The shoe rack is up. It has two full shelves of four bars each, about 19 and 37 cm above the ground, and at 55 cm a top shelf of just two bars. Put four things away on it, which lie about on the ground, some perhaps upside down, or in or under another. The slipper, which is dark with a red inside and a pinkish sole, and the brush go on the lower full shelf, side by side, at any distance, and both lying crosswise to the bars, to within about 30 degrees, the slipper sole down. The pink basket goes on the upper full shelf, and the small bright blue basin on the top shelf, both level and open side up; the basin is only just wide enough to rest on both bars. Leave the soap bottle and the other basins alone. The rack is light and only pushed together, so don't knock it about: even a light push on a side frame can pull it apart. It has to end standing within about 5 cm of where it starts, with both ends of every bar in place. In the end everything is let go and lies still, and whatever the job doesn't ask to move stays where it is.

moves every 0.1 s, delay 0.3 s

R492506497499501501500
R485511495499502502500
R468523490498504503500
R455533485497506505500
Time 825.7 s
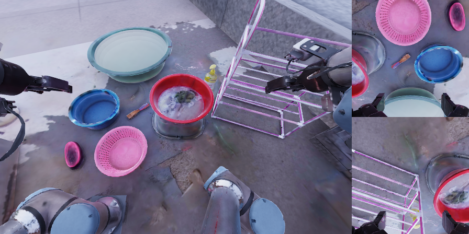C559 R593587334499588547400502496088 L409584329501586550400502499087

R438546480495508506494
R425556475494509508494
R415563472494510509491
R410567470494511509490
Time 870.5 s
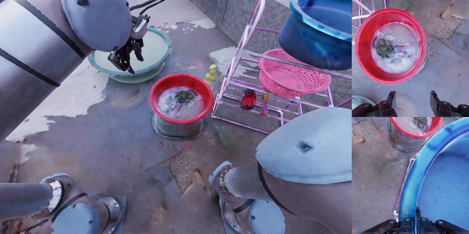C559 R640555345498597523507477597006 L468583357508598517457519412057

R506503512
R503501505
R502500502
hold
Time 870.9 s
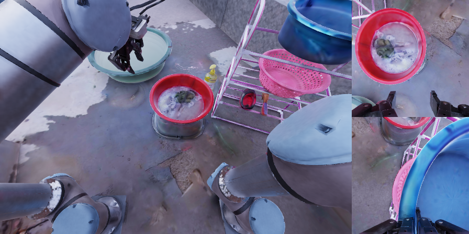C559 R645559356501597523510477597006 L468583357508598517457519412057

hold
hold
hold
R500504502
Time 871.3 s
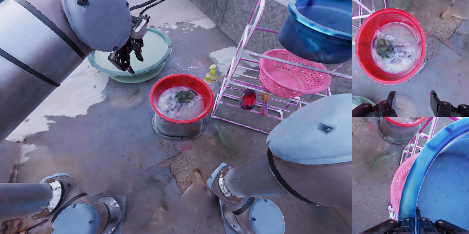C559 R645559357503597523511477597006 L468583357508598517457519412057

R500509504
R500514506501499500494
R500518507502499500494
R500518508
R499517508503500500494
R499512506502500500534
R499507503502500500534
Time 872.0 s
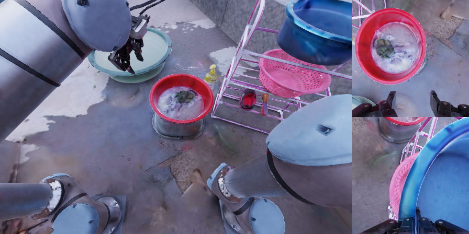C559 R646563358503597523511476597006 L468583357508598517457519412057

R499503502501500501534
R499500501501500500534
R499492498500500501522
R499484495500500500507
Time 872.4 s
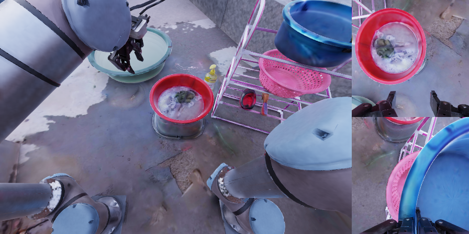C559 R646566360503597525510475596012 L468583357508598517457519412057

R498471490
R498461485
R495457476
R492455468
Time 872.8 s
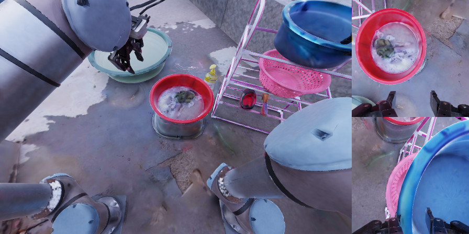C559 R645564360503597526510474596040 L468583357508598517457519412057

R491462468
R490467469
R492477478
R495486485
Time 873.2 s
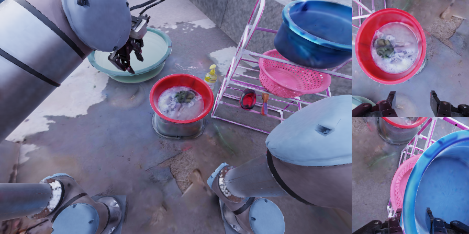C559 R645555355503597525510475596040 L468583357508598517457519412057

R497492492
R498496495
R499497497
R499498498
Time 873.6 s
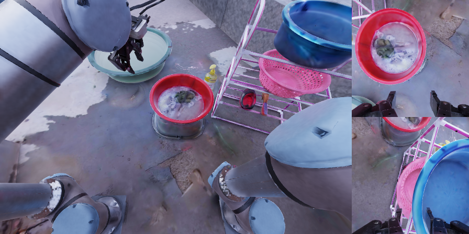C559 R643549349503597525510475596040 L468583357508598517457519412057

R499498499
R499498499
hold
hold
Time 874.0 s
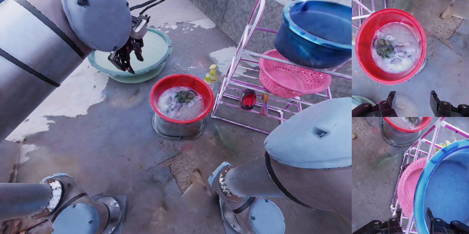C559 R643549349503597525510475596040 L468583357508598517457519412057

hold
hold
hold
hold
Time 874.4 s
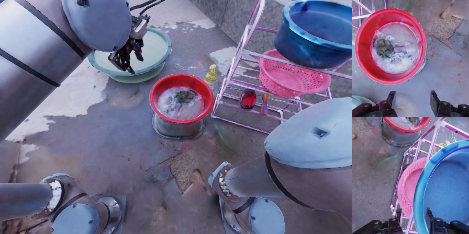C559 R642548348503597525510474596040 L468583357508598517457519412057

hold
hold
hold
hold
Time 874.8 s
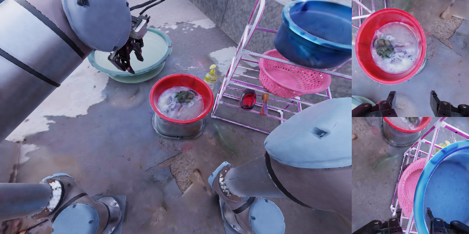C559 R642548348502597525510474596040 L468583357508598517457519412057

hold
hold
hold
hold
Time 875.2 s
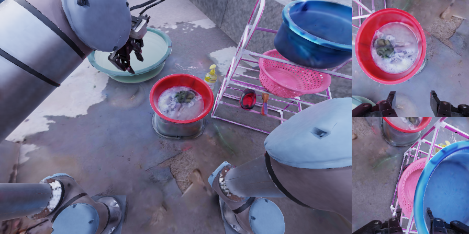C559 R642548348503597525510474596040 L468583357508598517457519412057

done
